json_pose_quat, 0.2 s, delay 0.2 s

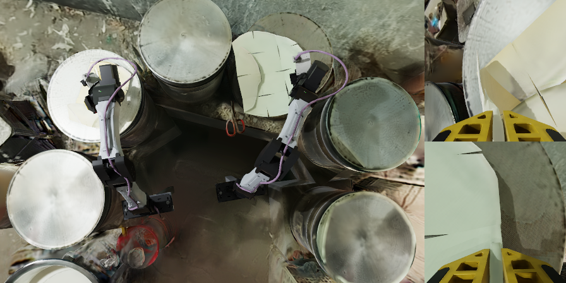R 425 -515 949, 59 -33 -73, -5 -92 38, 9. L 428 310 980, 12 71 -70, 40 -68 -62, 7. Camera 132 -79 2111, 7 -3 -100, -17 -98 2
{"right": {"position": [0.425, -0.515, 0.949], "rotation": [0.191, 0.930, 0.038, 0.311], "gripper": 0.009}, "left": {"position": [0.428, 0.310, 0.980], "rotation": [0.365, -0.906, -0.168, -0.132], "gripper": 0.007}}

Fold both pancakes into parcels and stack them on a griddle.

{"right": {"position": [0.441, -0.499, 0.964], "rotation": [0.166, 0.912, 0.055, 0.371], "gripper": 0.000}, "left": {"position": [0.452, 0.306, 0.970], "rotation": [0.316, -0.891, -0.216, -0.243], "gripper": 0.000}}
